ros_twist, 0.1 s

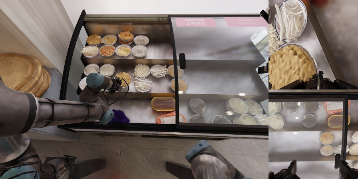R 373 -467 492, 47 2 -89, 0 100 2, 88. L 550 134 78, 42 -22 -88, -80 38 -47, 6. Camera 115 -20 798, 49 4 -87, 4 -100 -2

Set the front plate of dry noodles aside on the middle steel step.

right_twist: {linear: {x: 0.000, y: 0.000, z: 0.000}, angular: {x: 0.00, y: 0.00, z: 0.00}}
right_gripper: {position: 0.088}
left_twist: {linear: {x: 0.008, y: -0.002, z: -0.045}, angular: {x: 0.00, y: 0.00, z: 0.00}}
left_gripper: {position: 0.000}
